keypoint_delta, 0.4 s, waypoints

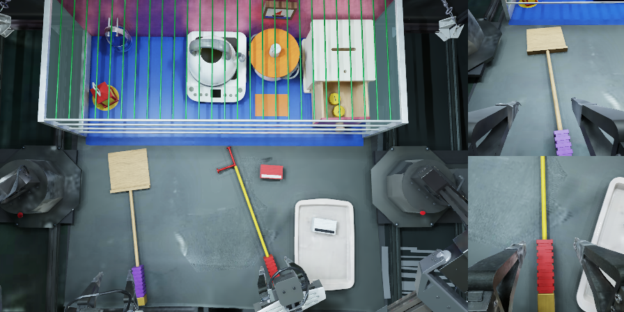R 109 789 -187, -22 76 62, 94 0 34, 53. L -248 741 -196, -3 58 81, 100 2 3, 53. Camera 853, 2 100 9, 100 -2 0

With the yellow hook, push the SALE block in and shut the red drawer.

R499519489495496501504497503 L500500500505501500496500500
